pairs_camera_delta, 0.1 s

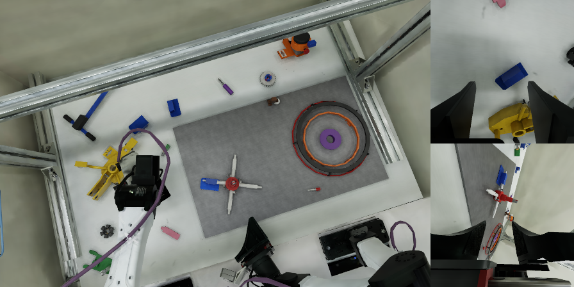R 107 237 843, -50 -68 54, -25 -48 -84, 63. L -202 168 865, -33 8 94, -82 48 -32, 68. Camera 956, 0 -19 -98

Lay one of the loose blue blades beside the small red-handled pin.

R: position x=+0 y=+0 z=+0 grip=+1 | L: position x=-12 y=-1 z=+8 rotation rx=+8.9 ry=-4.5 rz=-12.8 grip=-1
